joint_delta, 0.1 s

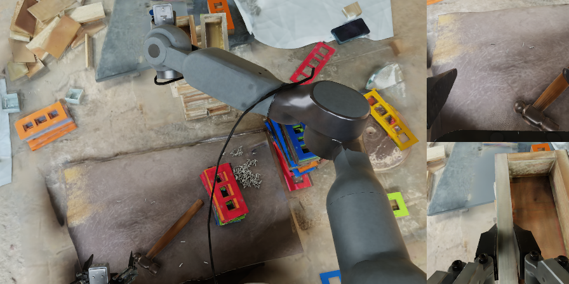R joints 13 75 -50 59 113 -25 58, 787 -81 377, 67 -9 -74, -14 -99 0, 15. L joints 113 -74 -29 -122 -9 16 0, 301 204 188, 80 -14 -59, -17 -99 -1, 101. Camera 105 -19 1161, 41 -11 -91, -26 -96 0

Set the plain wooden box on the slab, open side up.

R501500500502499502502485
